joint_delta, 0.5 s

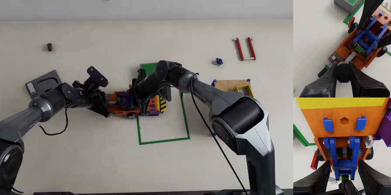R joints 34 127 -88 38 45 99, 350 45 53, 0 51 -86, -100 0 0, 53. L joints -15 104 -49 -43 23 66, 347 144 72, 35 -35 -87, -71 -71 0, 22. Camera 3 3 850, 41 -1 -91, -2 -100 0

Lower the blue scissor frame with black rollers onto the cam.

R475448506477551514501 L500500500500500500478
